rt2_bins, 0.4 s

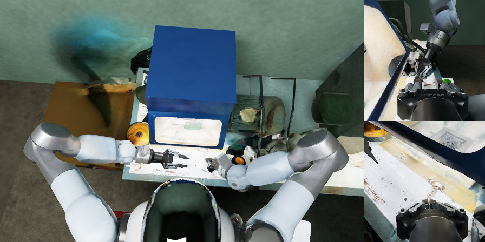R 364 -116 12, 43 37 -82, 65 -76 -1, 5. L 314 -22 121, 0 -95 -31, -100 1 -1, 33. Camera 17 8 1299, 39 1 -92, 7 -100 2

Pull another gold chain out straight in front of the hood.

0 114 133 167 86 173 139 252 128 128 128 128 128 128 174
